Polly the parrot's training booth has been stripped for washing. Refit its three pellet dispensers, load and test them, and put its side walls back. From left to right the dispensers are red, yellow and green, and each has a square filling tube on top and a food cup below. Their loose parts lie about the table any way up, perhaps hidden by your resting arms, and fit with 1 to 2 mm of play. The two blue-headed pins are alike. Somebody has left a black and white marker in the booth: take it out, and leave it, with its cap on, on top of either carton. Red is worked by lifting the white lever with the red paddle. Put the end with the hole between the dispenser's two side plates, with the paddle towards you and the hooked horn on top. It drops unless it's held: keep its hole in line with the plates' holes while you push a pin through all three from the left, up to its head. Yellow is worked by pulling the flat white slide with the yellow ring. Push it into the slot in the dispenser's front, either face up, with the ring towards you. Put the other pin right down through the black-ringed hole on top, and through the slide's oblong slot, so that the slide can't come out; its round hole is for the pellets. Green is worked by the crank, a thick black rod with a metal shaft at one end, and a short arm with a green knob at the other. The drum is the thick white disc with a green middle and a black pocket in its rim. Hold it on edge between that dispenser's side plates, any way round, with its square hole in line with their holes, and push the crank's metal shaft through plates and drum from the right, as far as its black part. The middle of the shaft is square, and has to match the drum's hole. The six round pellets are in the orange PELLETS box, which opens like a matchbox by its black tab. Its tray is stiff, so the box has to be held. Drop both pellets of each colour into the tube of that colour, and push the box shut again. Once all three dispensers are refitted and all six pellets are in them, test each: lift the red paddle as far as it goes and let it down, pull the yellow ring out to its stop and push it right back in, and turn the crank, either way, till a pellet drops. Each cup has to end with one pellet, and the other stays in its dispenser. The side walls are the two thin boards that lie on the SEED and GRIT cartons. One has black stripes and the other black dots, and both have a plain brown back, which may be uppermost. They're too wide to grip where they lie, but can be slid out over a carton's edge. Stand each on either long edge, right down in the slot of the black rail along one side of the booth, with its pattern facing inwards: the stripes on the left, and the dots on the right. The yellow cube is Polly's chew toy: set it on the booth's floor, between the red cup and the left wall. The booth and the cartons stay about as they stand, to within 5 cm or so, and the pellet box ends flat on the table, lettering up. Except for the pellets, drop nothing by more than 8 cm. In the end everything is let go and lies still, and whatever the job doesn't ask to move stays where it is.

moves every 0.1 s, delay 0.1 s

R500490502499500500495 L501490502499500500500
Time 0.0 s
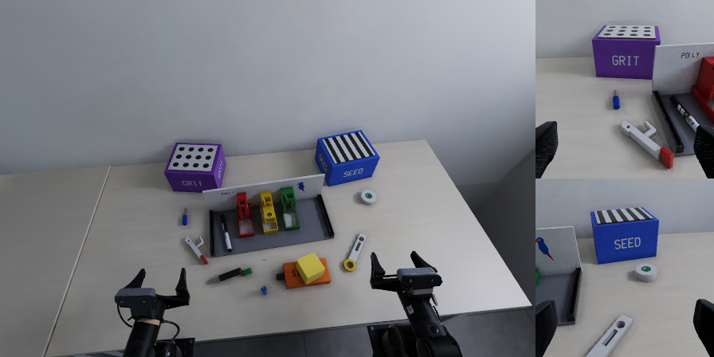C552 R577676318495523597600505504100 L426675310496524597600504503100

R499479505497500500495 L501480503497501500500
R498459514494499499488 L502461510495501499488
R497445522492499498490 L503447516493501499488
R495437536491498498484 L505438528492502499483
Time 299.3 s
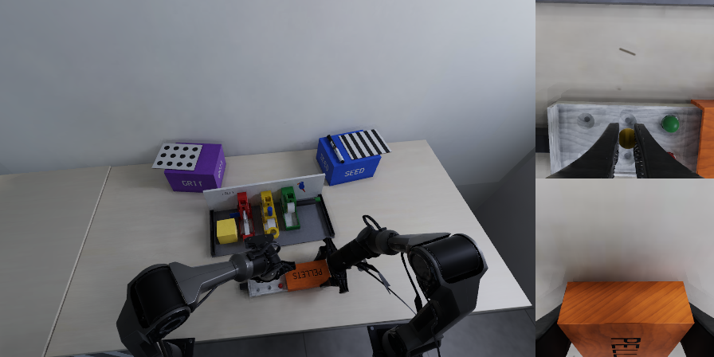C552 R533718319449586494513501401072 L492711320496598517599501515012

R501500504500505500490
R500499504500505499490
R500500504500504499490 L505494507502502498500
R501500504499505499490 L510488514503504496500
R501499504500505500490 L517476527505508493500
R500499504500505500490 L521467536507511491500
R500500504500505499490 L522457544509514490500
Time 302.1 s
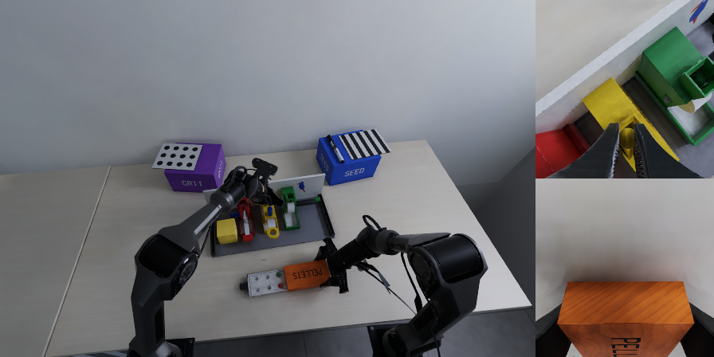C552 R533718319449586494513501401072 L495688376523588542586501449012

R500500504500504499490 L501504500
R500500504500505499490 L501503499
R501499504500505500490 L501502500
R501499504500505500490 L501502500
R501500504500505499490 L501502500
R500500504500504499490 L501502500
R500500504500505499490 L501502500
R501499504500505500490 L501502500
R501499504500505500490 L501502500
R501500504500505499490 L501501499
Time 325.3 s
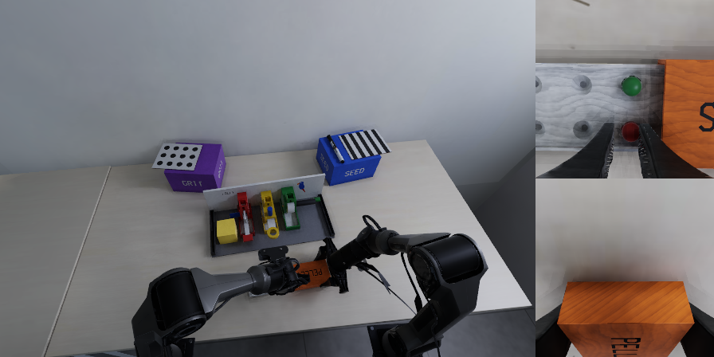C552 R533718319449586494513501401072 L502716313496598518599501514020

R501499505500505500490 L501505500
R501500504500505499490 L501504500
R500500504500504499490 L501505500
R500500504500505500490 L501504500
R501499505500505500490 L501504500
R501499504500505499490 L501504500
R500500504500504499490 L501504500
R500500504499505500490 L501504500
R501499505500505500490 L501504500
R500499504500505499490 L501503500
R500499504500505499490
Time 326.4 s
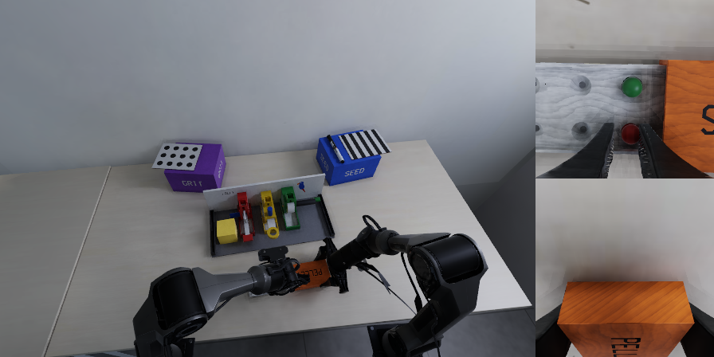C552 R533718319449586494513501401072 L502717313496598518599501515020

R500499504499505500490
R501499505500505500490
R500500504500505499490 L501502500
R500499504500505499490 L501503501
R500499504500505500490 L501504501500501500500
R501500505500505500490 L500504501
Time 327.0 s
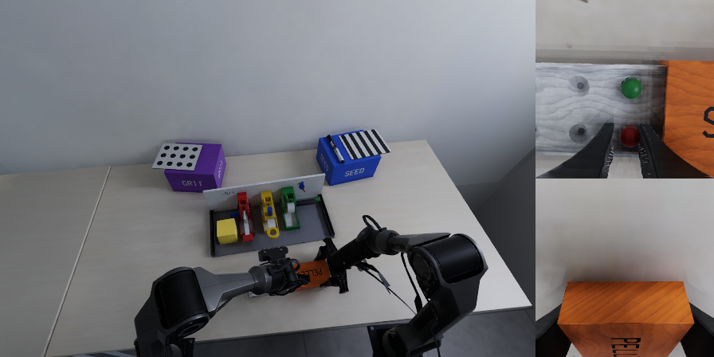C552 R533718319449586494513501401072 L502717313496598517599501515020

R501500504500505499490 L500503501
R500500504500504499490 L500503501
R500500504500504499490 L500503501500501500495
R501499505500505500490 L500503500500501500495
R501499505500505500490 L499503500500501500492
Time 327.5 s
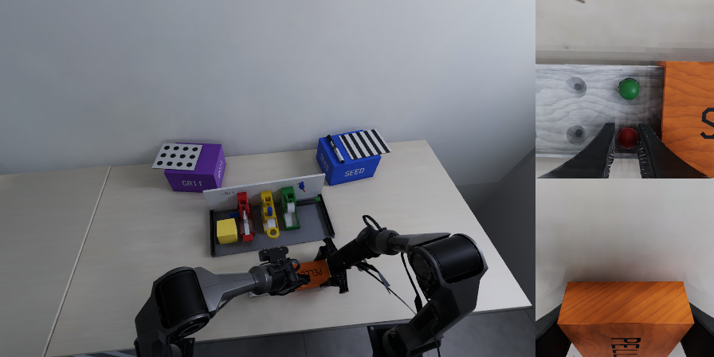C552 R533718319449586494513501401072 L503717313497598518599500515016

R500499504500505499490 L498503500499501501493
R500500504500505499490 L498503500499501501494
R500500504499505500490 L498503500499500500495
R501499505500505500490 L498503500499500500495
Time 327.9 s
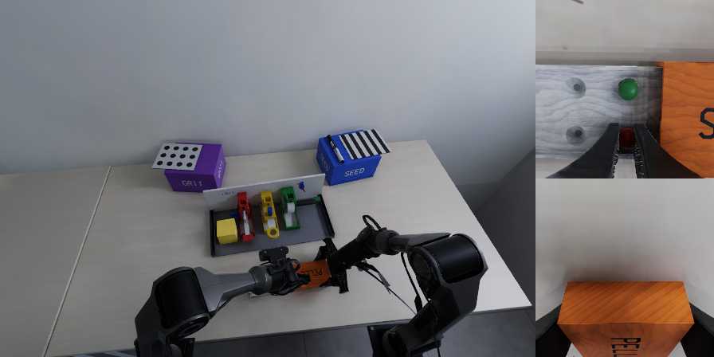C552 R533718319449586494513501401072 L503717313497598518599500515012

R500499504500505500490 L498503500499500500495
R500499504500505499490 L498499500499500500506
R500500504500505499490 L498495500
R500500504500505499490 L498489499
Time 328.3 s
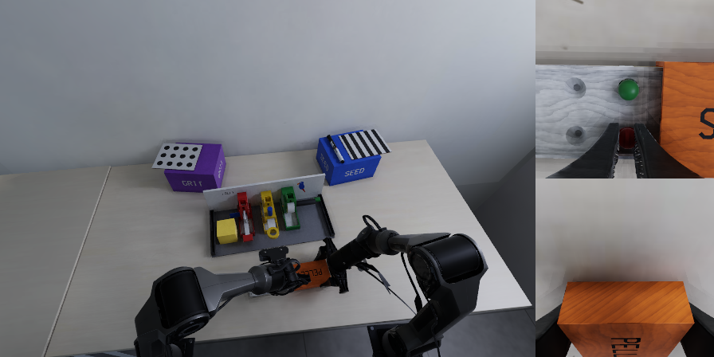C552 R533718319449586494513501401072 L503717313497598518599500515012

R501499505500505500490 L498483499
R501499505500505500490 L500479499
R500499504500505499490 L501478500
R500500504500505499490 L502483500
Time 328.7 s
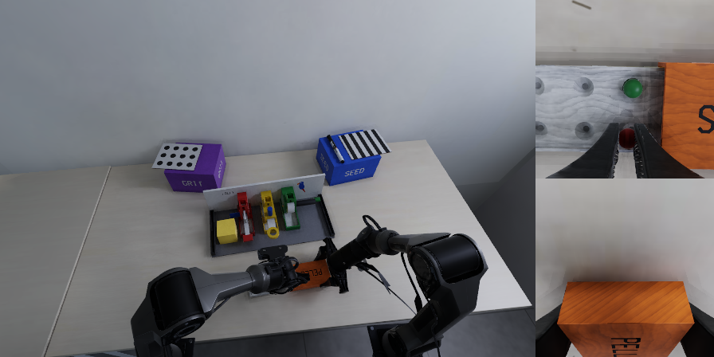C552 R533718319449586494513501401072 L502714313497598518599501514012

R500500504499505500490 L502489500
R501499505500505500490 L502492499
R500499504500505499490 L503493499
R500500504500505499490 L503493499
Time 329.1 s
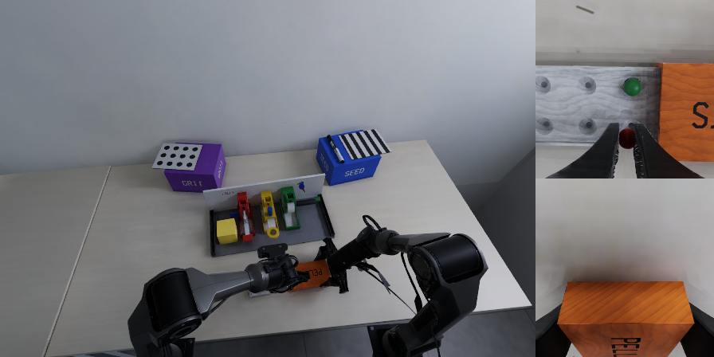C552 R533718319449586494513501401072 L502713313496598518599501515012

R500499504499505500490 L503493499
R501499505500505500490 L503493500
R500499504500505499490 L503493500
R500500504500505499490 L502494500
R500499504500505500490 L501495500
R501499505500505500490 L501496500
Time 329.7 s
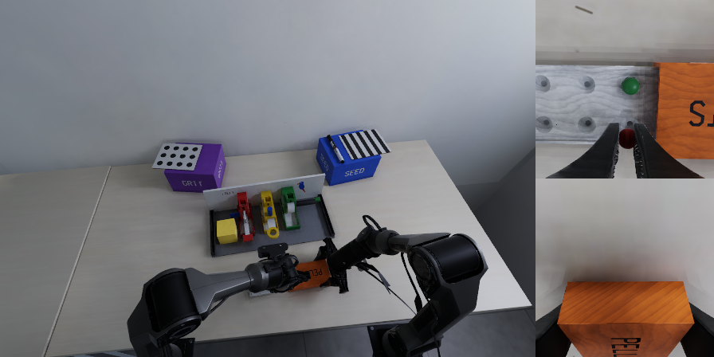C552 R533718319449586494513501401072 L502712313497598517599500514012

R501500505500505499490 L501496500
R500500504500504499490 L501496500
R500499504499505500490 L501496499
R500499505500505500490 L501496499
R500500504500505499490 L501497500
R500499504500505499490 L501498500
R500499504500505500490 L501498500
R501499505500505500490 L501497500
R501500505500505499490 L501497500
R500500504500504499490 L501498500
R500499504500505500490 L501498500
R500499504500505500490 L501498500
R500499504500505499490 L501498500
R500500504500504499490 L501498500
R501500504499505499490
R501499505500505500490
R501499505500505500490
R500500504500505499490
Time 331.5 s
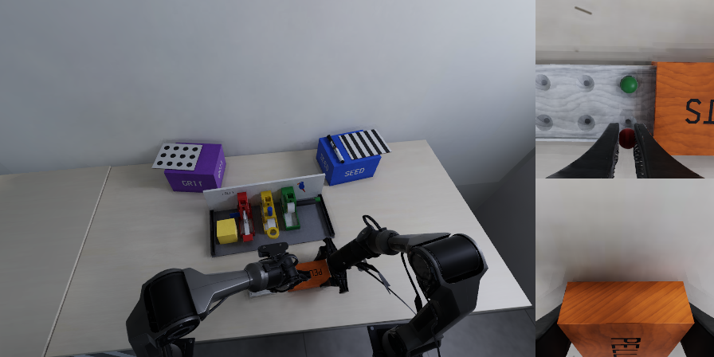C552 R533718319449586494513501401072 L502711313497598517599500514012

R500499504500505499490
R500499504500505500490
R501500505500505500490 L499495509501503499500
R501500504500505499490 L498491518501505498500
R500500504500504499490 L495482534503510496500
R500500504500504499490 L492476546504513494500
R501499505500505500490 L487469556506516493500
